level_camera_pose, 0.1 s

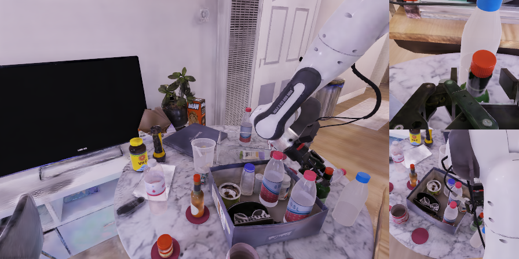R 457 464 505, 66 52 -54, -63 0 -77, 58. Camera 600, -1 46 89, 100 2 0
R614616376566552446437500423058

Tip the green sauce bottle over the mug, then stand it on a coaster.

R614616377566552446437500423016
